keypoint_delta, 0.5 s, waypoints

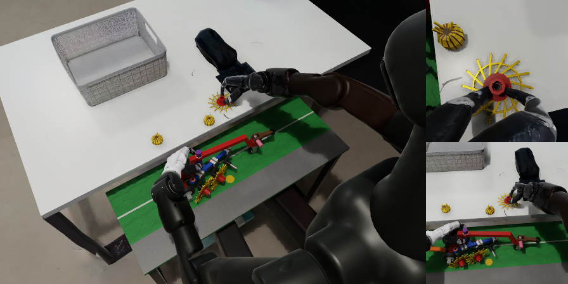R 35 869 744, -48 86 -17, -35 0 94, 18, tips 0 91 166, -1 130 182, -14 93 121, -32 100 124, -51 106 119. L -42 912 519, 67 70 24, -33 0 94, 19, tips -3 103 162, -4 147 168, 12 111 112, 28 109 113, 48 110 110. Camera 882, 0 84 55, 100 0 0

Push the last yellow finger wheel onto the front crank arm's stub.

R499493501494500512506500478 L499500499506499484494499520t500500500i500499500m500500500r500500500l500500500
